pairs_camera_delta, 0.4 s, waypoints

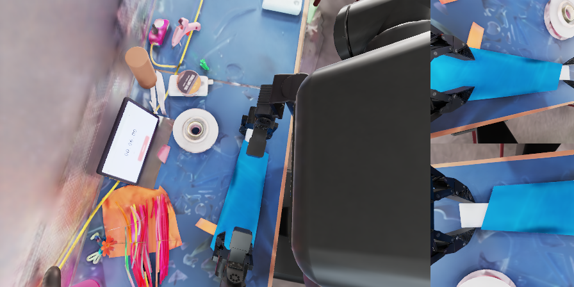R 133 -32 956, -1 27 96, -97 -25 6, 55. L 58 292 859, 10 -18 98, 97 23 -6, 58. Camera 925, 0 -25 -97

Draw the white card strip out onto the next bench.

R: position x=+0 y=+0 z=-1 rotation rx=-0.1 ry=+0.4 rz=-0.1 grip=-7 | L: rotation rx=-0.1 ry=+0.0 rz=+0.0 grip=-2
